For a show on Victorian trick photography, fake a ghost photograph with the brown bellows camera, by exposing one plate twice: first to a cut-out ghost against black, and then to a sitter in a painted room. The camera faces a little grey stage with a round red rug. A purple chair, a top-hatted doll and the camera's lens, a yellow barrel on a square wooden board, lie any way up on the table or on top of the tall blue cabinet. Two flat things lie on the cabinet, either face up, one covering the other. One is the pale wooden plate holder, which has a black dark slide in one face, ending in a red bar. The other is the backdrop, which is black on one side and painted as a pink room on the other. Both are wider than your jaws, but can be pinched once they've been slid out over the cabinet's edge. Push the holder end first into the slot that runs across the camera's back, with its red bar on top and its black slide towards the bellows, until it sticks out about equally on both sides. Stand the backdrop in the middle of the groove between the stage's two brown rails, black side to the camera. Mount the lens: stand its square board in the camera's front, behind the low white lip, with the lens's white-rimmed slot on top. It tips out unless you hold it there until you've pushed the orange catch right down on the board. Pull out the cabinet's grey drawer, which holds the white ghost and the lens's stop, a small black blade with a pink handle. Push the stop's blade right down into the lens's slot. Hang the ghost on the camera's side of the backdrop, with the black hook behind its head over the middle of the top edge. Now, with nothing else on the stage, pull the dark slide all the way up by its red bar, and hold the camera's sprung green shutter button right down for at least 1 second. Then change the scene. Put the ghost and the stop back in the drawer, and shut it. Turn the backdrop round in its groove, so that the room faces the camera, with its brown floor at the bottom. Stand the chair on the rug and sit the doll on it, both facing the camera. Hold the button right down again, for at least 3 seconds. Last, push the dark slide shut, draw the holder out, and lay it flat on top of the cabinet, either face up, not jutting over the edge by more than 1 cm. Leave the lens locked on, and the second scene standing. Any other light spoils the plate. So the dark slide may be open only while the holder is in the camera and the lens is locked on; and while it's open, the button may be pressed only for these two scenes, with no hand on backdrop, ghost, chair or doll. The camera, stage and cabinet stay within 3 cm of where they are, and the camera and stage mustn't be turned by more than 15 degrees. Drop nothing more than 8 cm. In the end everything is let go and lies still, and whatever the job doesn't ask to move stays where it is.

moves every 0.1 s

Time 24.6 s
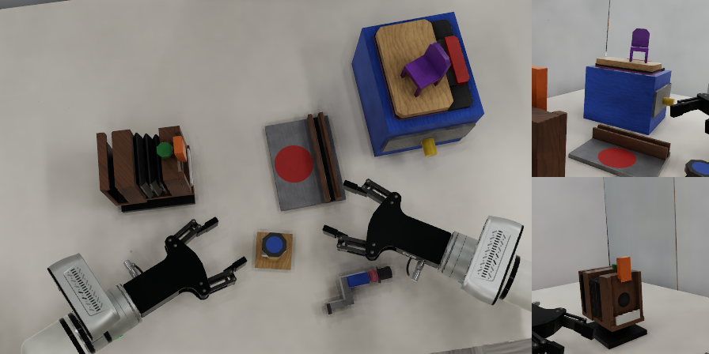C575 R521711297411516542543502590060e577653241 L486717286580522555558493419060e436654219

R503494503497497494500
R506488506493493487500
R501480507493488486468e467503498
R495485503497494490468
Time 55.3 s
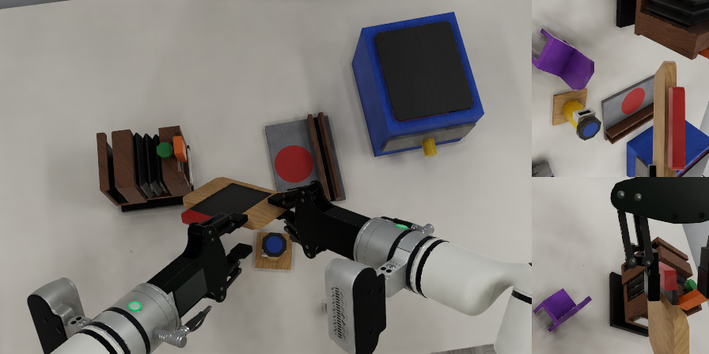C575 R500693294432561542489436576011e606639241 L492682283553561559488437576033e438655188

hold
hold
hold
hold
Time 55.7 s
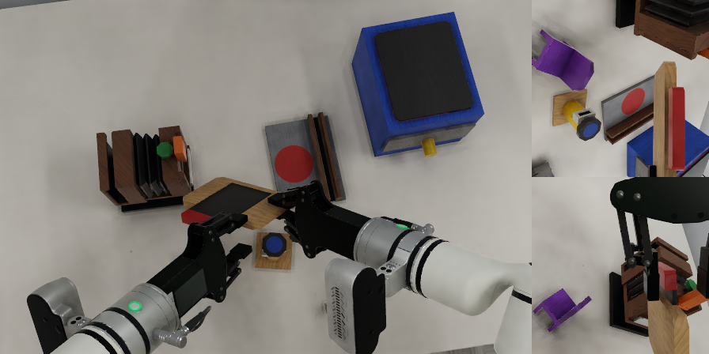C575 R500693294432561542489436576011e606640241 L492682283553561559488436576033e438655189

L505505505
L508509508
L510509508e492500508
L507505507e485498508
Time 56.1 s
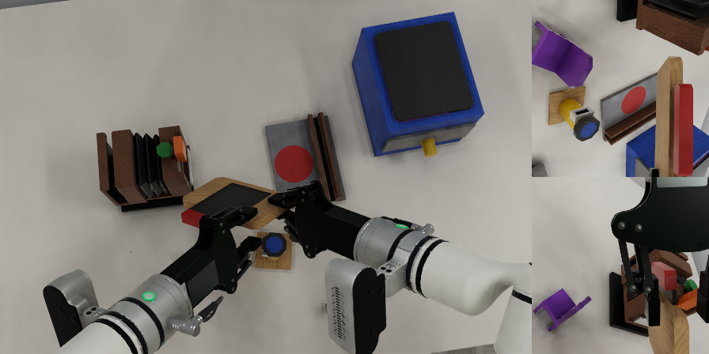C575 R500693294432561542489436576011e606640241 L495685286553561559487437576033e438655191

L503506505
L503506504
L504505504e488497507
L505503504e484496509
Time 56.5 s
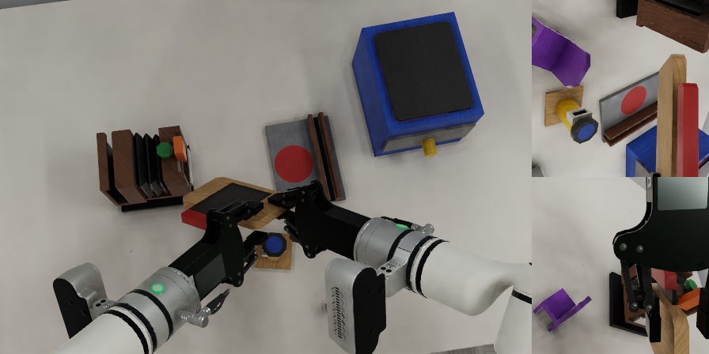C575 R500693294432561542489436576011e606640241 L496687288553561559487437576033e434655193

L502505504
L502506504
L502503502
L503501501501500500467e491497504
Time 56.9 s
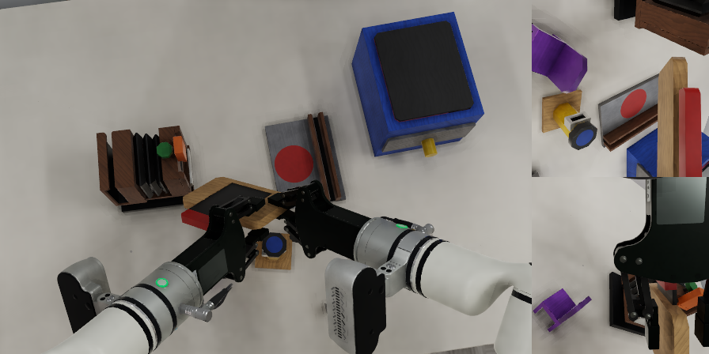C575 R500693294432561542489436576011e606640241 L497688289553561559488436576027e432654195

L502500500500500500467e490497503
L498501500500501501479
L497501500500500501490
L498501500500500501490
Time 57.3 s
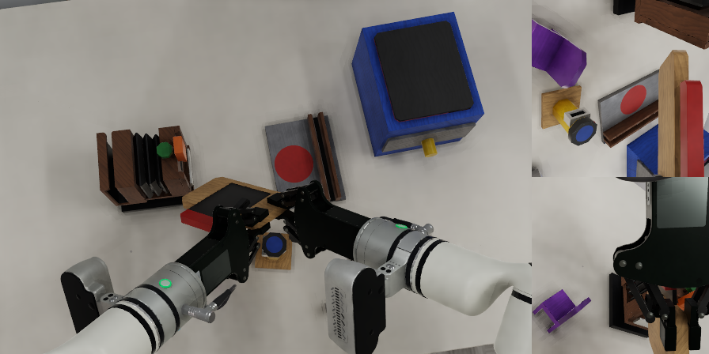C575 R500693294432560542489435576011e606640241 L498688289553560559489436576011e430654196

L498501501500499500490
L498502501
L498502501
L498501500
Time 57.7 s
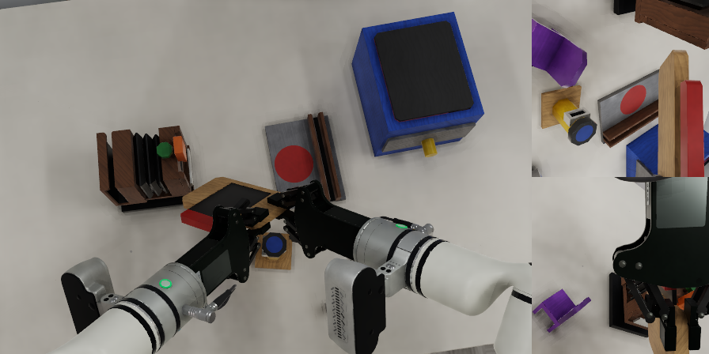C575 R500693294432560542489435576011e606640241 L498688289553560559488436576011e430654196

L498501500
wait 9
R500500500500500500514
R500500500500500500510
R500500500500500500508
L506496499
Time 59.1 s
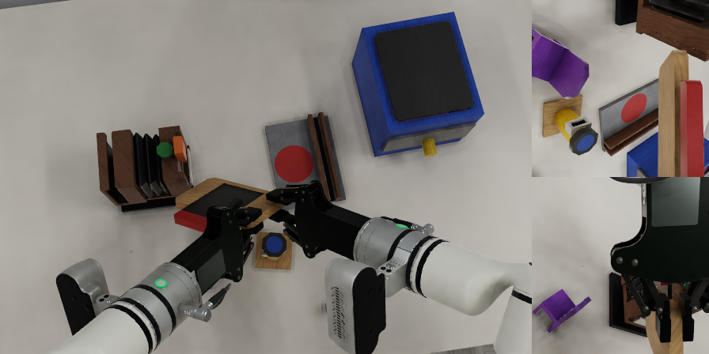C575 R500693294432560542490436576020e606639241 L496689289552561560488436576011e430654195

L505497499
L504497499
R510491494 L503498500
R520482488 L502499500
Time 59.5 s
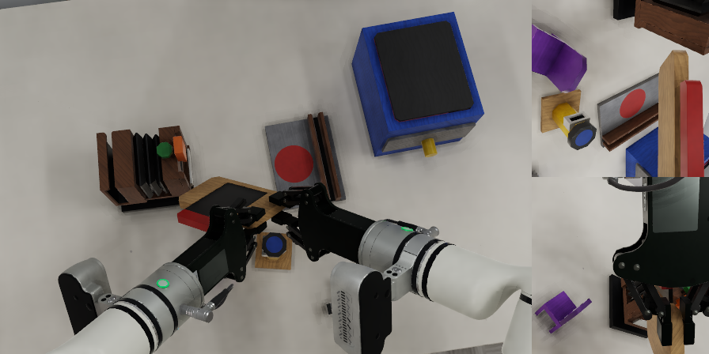C575 R502691292432560542490436576020e608638240 L497688289553561560488436576011e429653195

R517488492
R508498498 L491500488500505501490e475489497
L481498477501509502490e458478490
Re498504495 L471500472501510503490
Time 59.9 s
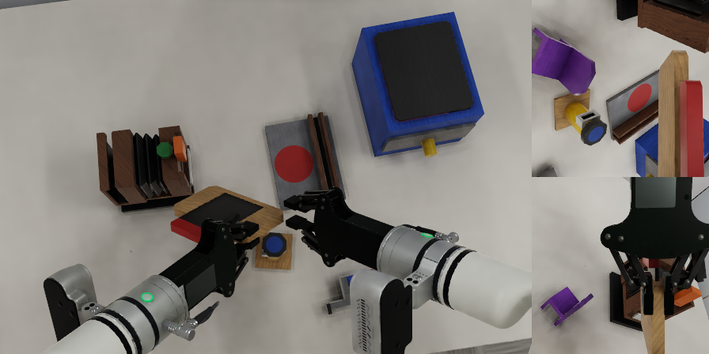C575 R506689291432560542489435576020e611636238 L494687283558560555495435576011e420648194

Re498505494 L480501483500505502490
L479500483500507504490
L477496478501512504490
L473498480501510505490
